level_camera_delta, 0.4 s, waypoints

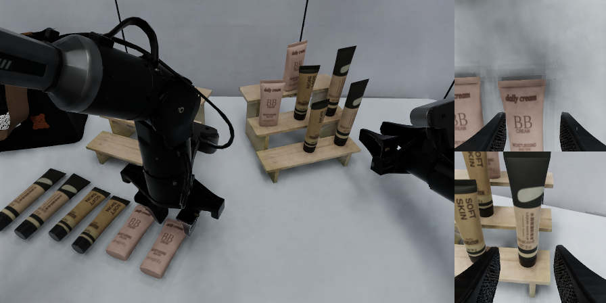R 250 321 398, -39 22 89, 92 0 40, 41. L -70 385 270, -2 100 3, 91 3 -41, 41. Camera 439, 1 68 74, 100 -1 0

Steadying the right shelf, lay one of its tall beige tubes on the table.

R500500500500500500501 L554473518547517470486
